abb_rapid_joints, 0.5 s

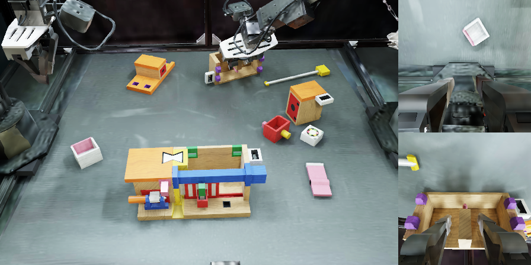R joints -26 17 22 -47 31 79, 270 -78 48, 53 22 -82, -39 92 0, 37. L joints -3 -38 37 0 91 -3, -5 318 211, 0 0 -100, -100 0 0, 26. Camera -562 8 586, 72 3 -70, 1 -100 -3
T_ROB_R: MoveAbsJ [-25.8,16.8,22.3,-46.8,31.3,79.4], vmax, fine, tool0;
T_ROB_R: g_MoveTo 37.1;
T_ROB_L: MoveAbsJ [-2.6,-37.9,37.1,-0.1,90.6,-3.2], vmax, fine, tool0;
T_ROB_L: g_MoveTo 25.6;

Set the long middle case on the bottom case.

T_ROB_R: MoveAbsJ [-26.1,17.2,22.1,-46.4,30.9,79.2], vmax, fine, tool0;
T_ROB_R: g_MoveTo 0.0;
T_ROB_L: g_MoveTo 25.7;
